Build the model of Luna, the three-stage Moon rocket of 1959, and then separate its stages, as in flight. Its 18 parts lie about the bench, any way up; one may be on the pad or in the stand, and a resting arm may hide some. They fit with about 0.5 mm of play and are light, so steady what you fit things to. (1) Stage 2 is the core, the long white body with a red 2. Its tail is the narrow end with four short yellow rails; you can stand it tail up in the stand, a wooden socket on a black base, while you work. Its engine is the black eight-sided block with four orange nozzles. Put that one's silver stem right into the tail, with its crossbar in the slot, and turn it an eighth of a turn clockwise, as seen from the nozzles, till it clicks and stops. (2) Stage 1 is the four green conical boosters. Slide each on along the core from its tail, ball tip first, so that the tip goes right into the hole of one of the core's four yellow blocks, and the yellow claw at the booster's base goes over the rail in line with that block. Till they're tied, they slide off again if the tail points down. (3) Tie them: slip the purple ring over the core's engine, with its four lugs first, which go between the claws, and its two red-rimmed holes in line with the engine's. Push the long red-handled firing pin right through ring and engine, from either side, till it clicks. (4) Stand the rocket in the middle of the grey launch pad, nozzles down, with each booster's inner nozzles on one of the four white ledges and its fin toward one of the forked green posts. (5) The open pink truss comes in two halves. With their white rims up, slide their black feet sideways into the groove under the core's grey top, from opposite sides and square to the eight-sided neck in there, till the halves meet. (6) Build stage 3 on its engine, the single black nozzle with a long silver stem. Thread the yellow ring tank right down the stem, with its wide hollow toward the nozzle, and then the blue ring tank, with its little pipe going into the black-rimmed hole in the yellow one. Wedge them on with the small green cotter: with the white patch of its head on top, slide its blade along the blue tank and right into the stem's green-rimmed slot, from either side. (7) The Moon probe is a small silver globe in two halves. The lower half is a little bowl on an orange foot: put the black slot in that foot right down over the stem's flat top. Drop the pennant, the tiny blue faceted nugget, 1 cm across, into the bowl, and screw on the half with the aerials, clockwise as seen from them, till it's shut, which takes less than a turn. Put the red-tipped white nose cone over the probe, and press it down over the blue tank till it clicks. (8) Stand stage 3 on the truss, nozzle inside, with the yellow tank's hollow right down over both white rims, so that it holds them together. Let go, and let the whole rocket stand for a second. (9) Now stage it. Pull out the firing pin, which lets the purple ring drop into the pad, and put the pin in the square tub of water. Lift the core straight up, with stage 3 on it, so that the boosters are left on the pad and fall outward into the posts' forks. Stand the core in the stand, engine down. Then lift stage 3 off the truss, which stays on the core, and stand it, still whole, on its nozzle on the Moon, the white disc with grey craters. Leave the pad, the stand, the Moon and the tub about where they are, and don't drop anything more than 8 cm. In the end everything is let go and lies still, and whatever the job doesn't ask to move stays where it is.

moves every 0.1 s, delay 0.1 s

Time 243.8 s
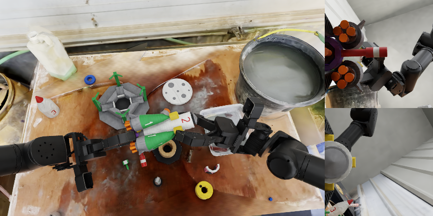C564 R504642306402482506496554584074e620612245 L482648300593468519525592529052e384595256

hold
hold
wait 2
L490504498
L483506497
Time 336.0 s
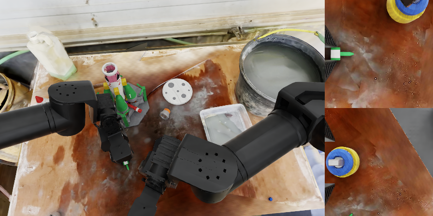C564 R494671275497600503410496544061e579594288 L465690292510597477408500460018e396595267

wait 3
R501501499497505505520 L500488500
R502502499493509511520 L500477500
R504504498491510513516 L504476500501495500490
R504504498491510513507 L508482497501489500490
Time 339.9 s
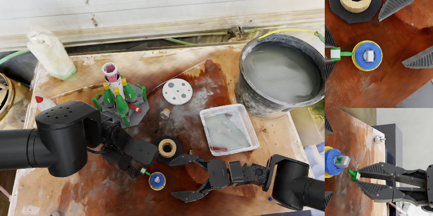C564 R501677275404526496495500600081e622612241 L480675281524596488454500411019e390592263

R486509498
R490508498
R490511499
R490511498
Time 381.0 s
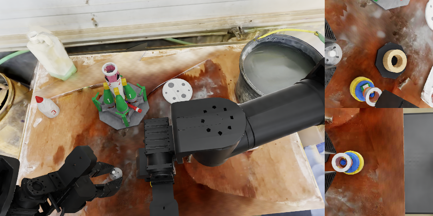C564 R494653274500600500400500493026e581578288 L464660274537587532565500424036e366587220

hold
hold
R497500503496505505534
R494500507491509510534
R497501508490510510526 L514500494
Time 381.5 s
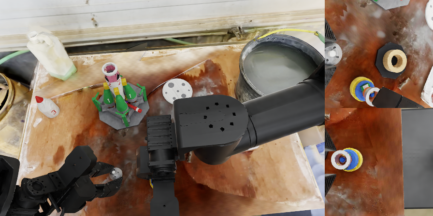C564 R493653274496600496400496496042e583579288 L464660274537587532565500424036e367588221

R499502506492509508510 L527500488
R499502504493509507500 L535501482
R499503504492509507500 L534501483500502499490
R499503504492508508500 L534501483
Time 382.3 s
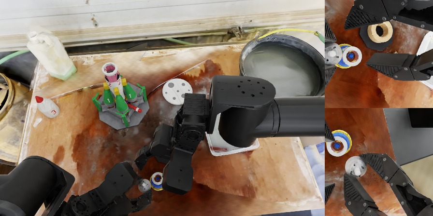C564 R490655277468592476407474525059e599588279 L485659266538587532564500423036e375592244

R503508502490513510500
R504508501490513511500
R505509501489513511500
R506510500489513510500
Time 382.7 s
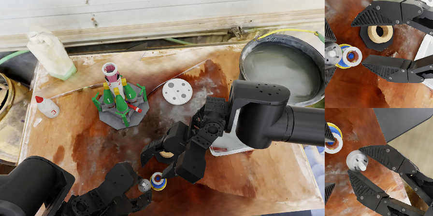C564 R491657278449581471418465546059e608593271 L485660266538587532564500423036e375593244

R505510500489513510500
R506510498489513510500
R507511498490513510500
R507511497490513510500
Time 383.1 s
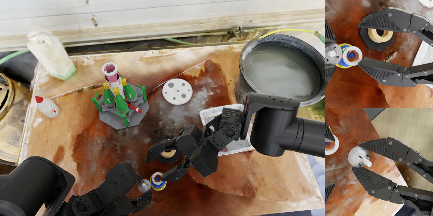C564 R492660278432567470434462565059e615597263 L485660266538587532564500423036e375593244

R508511497489514510500
R508511496489514510500
R508512496490513510500
R508511495490513510500
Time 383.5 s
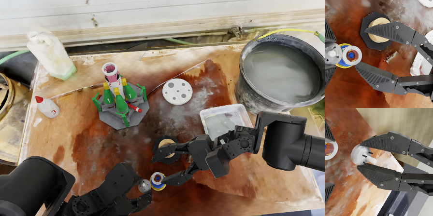C564 R493662278417551476454464581059e619600255 L485660266538587532564500423036e375593244

R509512495490513510500
R509511494490513511500
R509511494490513511500
R509512493490513510500 Le499505498
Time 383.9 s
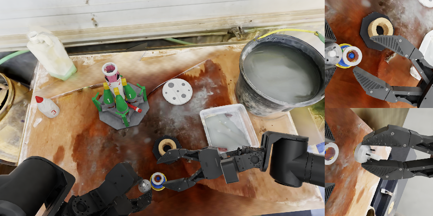C564 R496665277407534487476470592059e622603249 L485660266538587532564500423036e375593244

R509512493490513510500 Le499506498
R509511492490513510500
R507510491490513511500
R504507493494507506500
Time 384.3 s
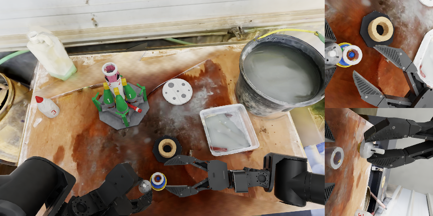C564 R499667275402518503499481598059e622608245 L485660266538587532564500423036e375594244

R504508493494505505500
R504504497494508507500
R504507493494508507500e496515490
R504505492494507507500e496515489
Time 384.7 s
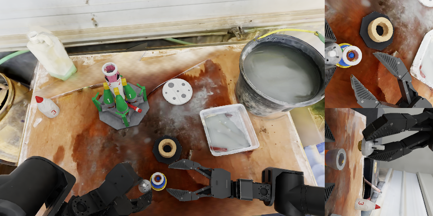C564 R501669274401509513512490599059e621612243 L485660266538587532564500423036e375594244

R505505494494508507500
R505505494494508507500
R502505495496505505500
R500504496
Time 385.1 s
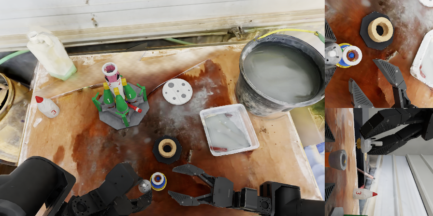C564 R503670272403500523523499597059e619618240 L485660266538587532564500423036e375594244

R500501498
hold
hold
R491500502
R484500504
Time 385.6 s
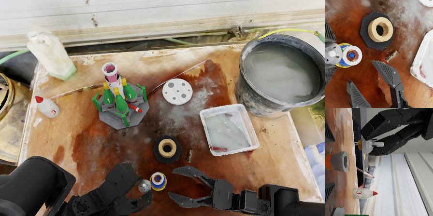C564 R502671272403500524524500597059e618619239 L485660266538587532564500423036e375594244

R481496504501500501500
R489497504
R491498503
R491499503
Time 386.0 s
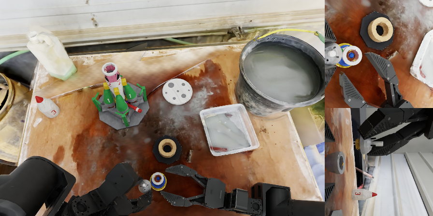C564 R497671273403500524524500597059e616621241 L485660266538587532564500423036e375594244

R491498503
R492498503
R492498504
R492498504
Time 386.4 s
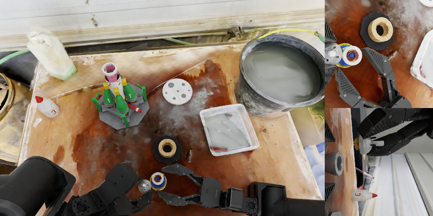C564 R494671273403500524524500597059e615622242 L485660266538587532564500423036e375594244

R493498503
R495499502
R497499502
R499499502
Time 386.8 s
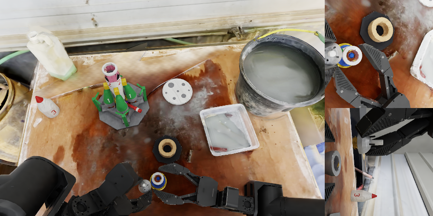C564 R492671274403499524524500597059e614623242 L485660266538587532564500423036e375594244

R499499502500500500460
R499499502500500500460
R499499501500500501460
R500499500500500501466
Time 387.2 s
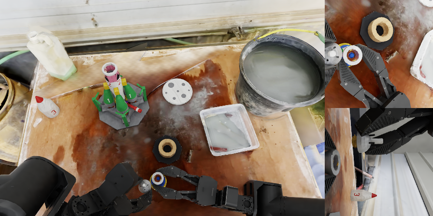C564 R491670274403499524524500597036e614623242 L485660266538587532564500423036e375594244

R500500500500500500466
R500500499500500500466
hold
hold
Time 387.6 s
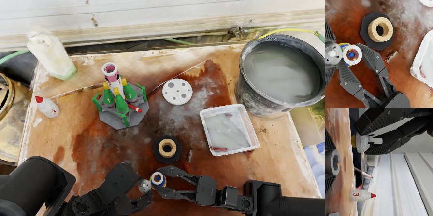C564 R491670274403499524524500597036e614624242 L485660266538587532564500423036e376594245

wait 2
R501501500 L508501506
R500502500 L515501511
R500502500 L514501509
L511501507
L511501506
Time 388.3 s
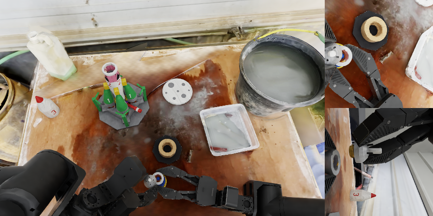C564 R492671274403499524524500597036e614624242 L489660270538587532564500423036e379595250

L510501506499500501490
L507500504
L506499504
L506500504
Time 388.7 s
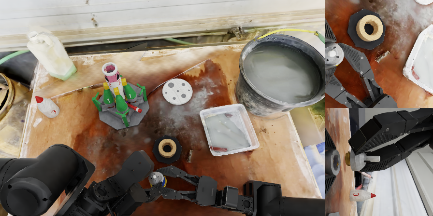C564 R491670274403499524524500597036e614624242 L492660272537588531564500423036e383596255

L504502502
L502504501
L501506499
L501506499
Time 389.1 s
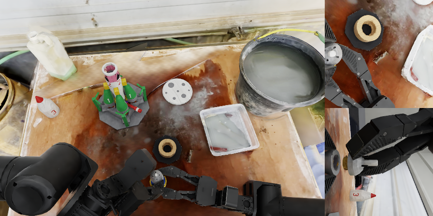C564 R491670274403499524524500597036e614624242 L493662273537587532564501423036e384596256

L502503498
hold
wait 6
L501500500
L502500500501500500490
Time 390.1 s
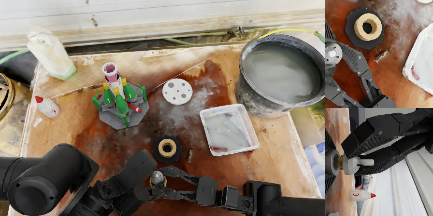C564 R491670274403499524524500597036e614624242 L494663272537587531564500423036e384597256

L501503501
L500505500
L500505499
L500505500
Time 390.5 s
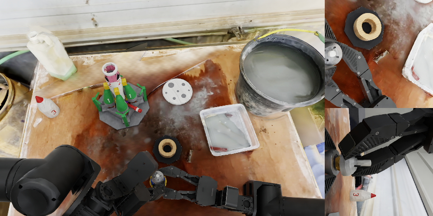C564 R491670274403499524524500597036e614624242 L494664273537587532564501423036e384598256

L500503500
hold
hold
hold
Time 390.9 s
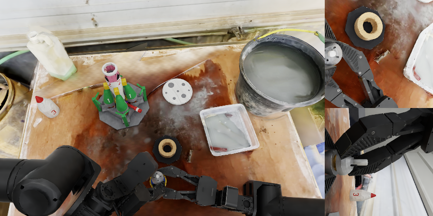C564 R491670274403499524524500597036e614624242 L494665272537587532564501423036e384598256

L500501500500508499490
L500502500500516499490
L499501501500518500490
L499501501500518501490
L499501501500518501490
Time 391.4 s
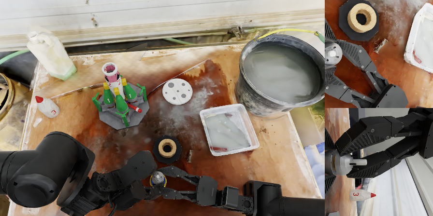C564 R492671274403499524524500597036e614624242 L494665273544587524546501411036e383595255

L499501501500518501490
L499501501500518500490
L499501501500518500490
L499501500500518501490
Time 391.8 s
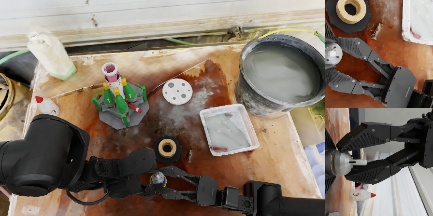C564 R492671274403499524524500597036e614624242 L494665273549587511520501402036e384593256

L499501500500518501490
L499501501500518500490
L499501501500518500490
L499501500500517501490
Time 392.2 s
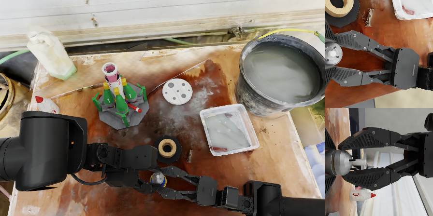C564 R492671274403499524524500597036e614624242 L494665273550587497492501400036e384591257

L500501501500517501490
L500501501500518500490
L500501501500518500490
L500501500500518500490
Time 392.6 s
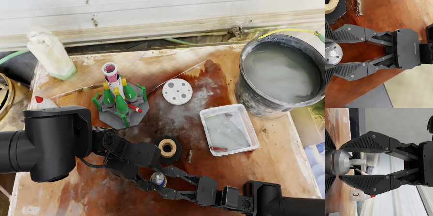C564 R491670274403499524524500597036e614624242 L494665273547587484466501406036e387589260

L500501501500518500490
L500501501500518500490
L500501501500518500490
L500501501500518501490
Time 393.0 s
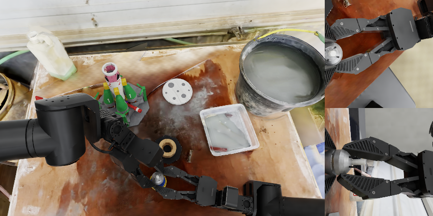C564 R491670274403499524524500597036e614624242 L494665273541587472442502419036e391588264

L501501501500518501490
L501501501500518500490
L501501501500518500490
L501501501500518500490
